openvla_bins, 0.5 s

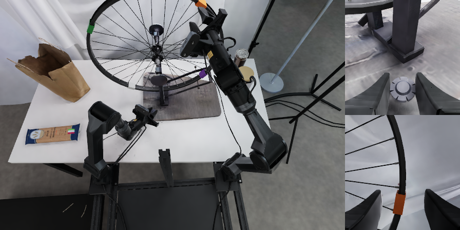R 76 -294 597, -33 -88 33, 40 -45 -79, 46. L -109 -22 1100, 51 -50 70, 83 49 -26, 28. Camera 1021, -2 -46 -89

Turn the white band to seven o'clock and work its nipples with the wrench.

128 128 128 129 128 129 117 127 128 128 128 128 128 0
